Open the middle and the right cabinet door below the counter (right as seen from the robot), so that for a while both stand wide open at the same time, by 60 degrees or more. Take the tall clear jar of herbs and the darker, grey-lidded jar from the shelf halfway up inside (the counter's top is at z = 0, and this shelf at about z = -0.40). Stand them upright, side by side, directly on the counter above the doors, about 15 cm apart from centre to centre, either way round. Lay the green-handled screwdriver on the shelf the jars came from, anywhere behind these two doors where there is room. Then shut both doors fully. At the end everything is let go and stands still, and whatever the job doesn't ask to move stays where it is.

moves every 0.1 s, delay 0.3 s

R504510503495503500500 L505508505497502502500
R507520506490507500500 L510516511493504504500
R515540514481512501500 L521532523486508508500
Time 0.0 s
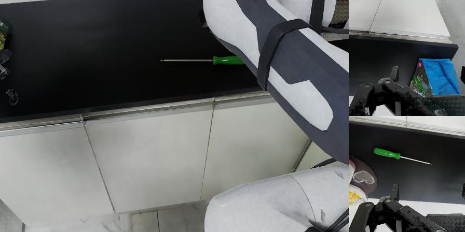C553 R523602383483587547405499468088e554560236 L397608342487590542404500471088e451559203

R519552518475516502500 L528540531483511510500
R522560519473517506500 L533546534482513512500
R522558519475516509500 L532545532484513513500
R523558514478516515500 L533545528486512515500
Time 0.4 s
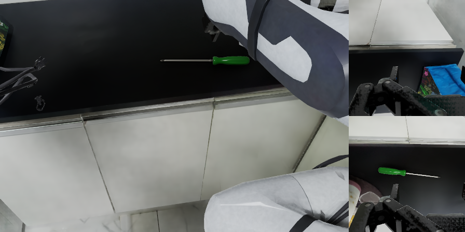C553 R528615386488594531402493482088e550550247 L403617347483594530402489481088e449552211

R524559513480516518500 L536545528487513516500
R525559511486516522500 L537545527490514516500
R525558508490517524500 L536545526493515516500
R524554503498519525500 L537546523496516516500
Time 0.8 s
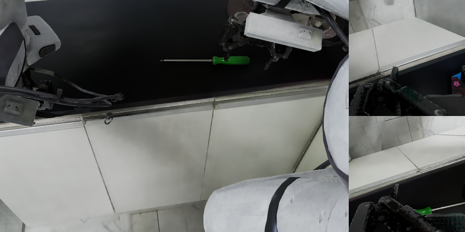C553 R537641391476597500404476512088e546535279 L418637359469594512406468506088e445537237

R522550500503521525500 L539546521498518516500
R518543497509523523500 L541545520501520515500
R517540494512524520500 L541546518504521513500
R514534496514526516500 L542545515507523512500
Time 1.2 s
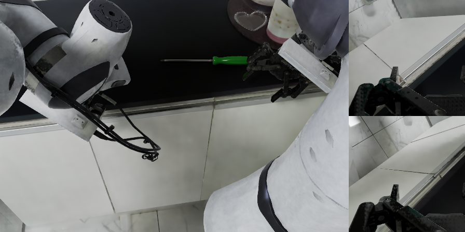C553 R548665393443582500425448541088e547534308 L434656368450586512420449532088e445533263

R512532497515527513500 L543543514509525511500
R510528503516528509500 L544539514512526509500
R508528506515529507500 L544538513514527507500
R504526517514527505500 L545532513515528506500
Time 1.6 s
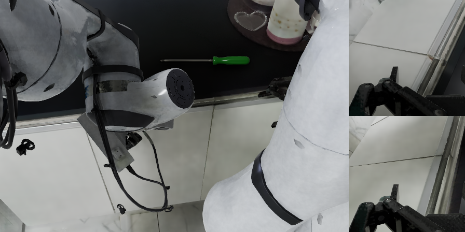C553 R555680391430561536460424551088e551539325 L452675374443574535446434552088e444537287

R501527525512525503500 L547527513515528504500
R498521524508517501500 L548519519515525502500
R496515517504509499500 L546515523514522502500
R500504508502503499500 L538512525510515501500
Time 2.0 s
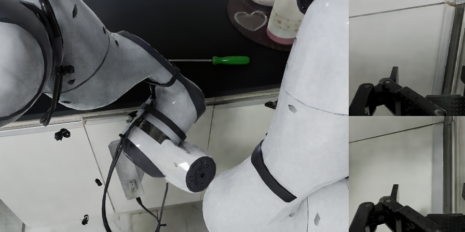C553 R558691395447543573489411544088e555547339 L471689379457559569476419554088e447547307

R502501503 L533510524508510500500
L522504520505506500500
L515504514503504500500
L506502505
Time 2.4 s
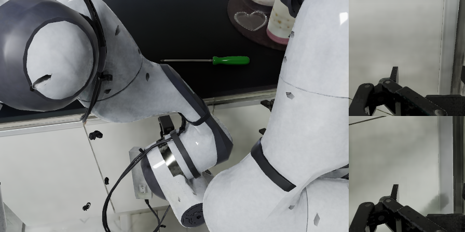C553 R557696401457539582494409540088e555553347 L489695388478544587492410543088e453557318

L503500503
hold
hold
hold
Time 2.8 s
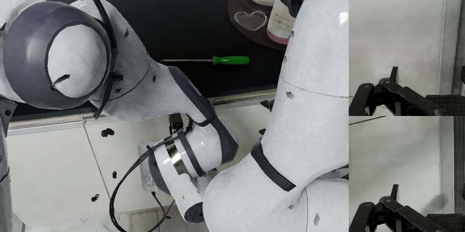C553 R557696400457539582494409540088e555554348 L494696392482541589494409540088e454561321

hold
R500501503 L500502502
R499502506 L499503505
R499504510 L499505510
R498506513 L499506513
R499507512 L499506512
R498507510 L499506510
R500506507 L499505507
